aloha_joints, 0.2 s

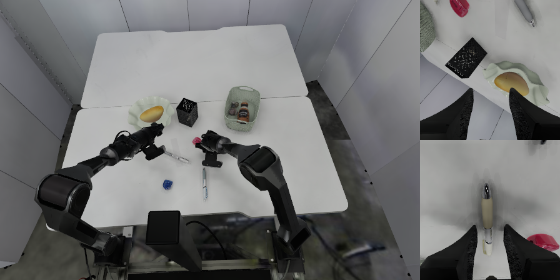R joints 38 128 -84 -26 38 -117, 399 -63 15, 36 -5 -93, 11 99 -1, 32. L joints -20 94 -52 19 2 119, 417 170 151, 72 -23 -66, -19 84 -50, 46. Camera -124 -49 963, 52 0 -86, -2 -100 -1
[-0.342, 1.638, -0.908, 0.326, 0.038, 2.084, 0.47, 0.660, 2.228, -1.458, -0.446, 0.670, -2.044, 0.33]

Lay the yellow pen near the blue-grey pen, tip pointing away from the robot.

[-0.342, 1.638, -0.908, 0.326, 0.038, 2.084, 0.47, 0.651, 2.236, -1.457, -0.460, 0.652, -2.028, 0.00]
